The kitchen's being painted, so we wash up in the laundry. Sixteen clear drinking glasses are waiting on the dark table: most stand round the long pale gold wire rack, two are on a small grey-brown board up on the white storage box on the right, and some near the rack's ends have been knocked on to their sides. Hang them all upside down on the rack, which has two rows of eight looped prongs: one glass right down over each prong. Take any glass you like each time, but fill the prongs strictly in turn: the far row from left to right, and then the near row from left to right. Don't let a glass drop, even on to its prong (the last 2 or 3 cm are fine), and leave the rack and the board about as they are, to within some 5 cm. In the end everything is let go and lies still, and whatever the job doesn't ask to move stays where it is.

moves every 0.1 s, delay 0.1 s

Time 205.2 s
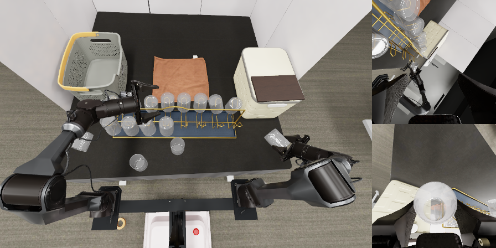C566 R617687307466576556419507442065 L479636328589526538499419559098

R474477515503495499490
R473478514503495499490
R470476515504494499490
R465472519504492499490
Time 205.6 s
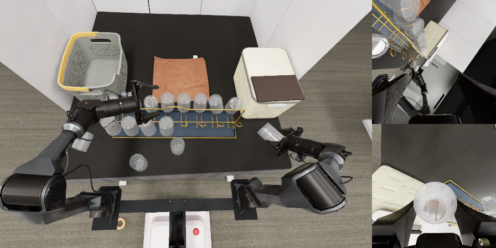C566 R606680313463576554425510435065 L479636328589526538499419559098

R473477515504495500490
R472476514504494500490
R470473515505493499490
R465471517505491499490
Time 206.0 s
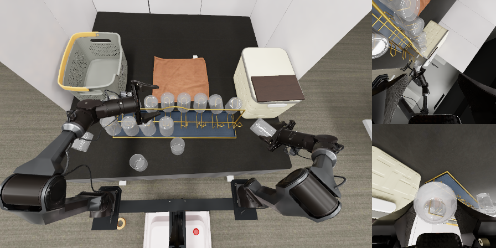C566 R596675317459575552431512429065 L479636328589526538499419559098

R474475513505494499490
R473475513505494499490
R469474513506493499490
R464471515506491498490
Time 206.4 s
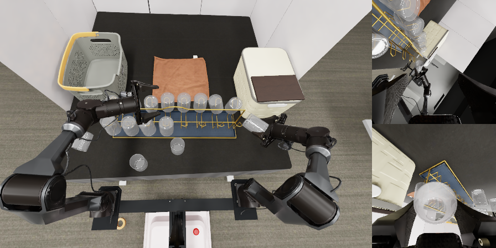C566 R586670320455574550439514422065 L479636328589526538499419559098

R474475513506494498490
R474475513506494498490
R471475512506493498490
R465472513507491498490
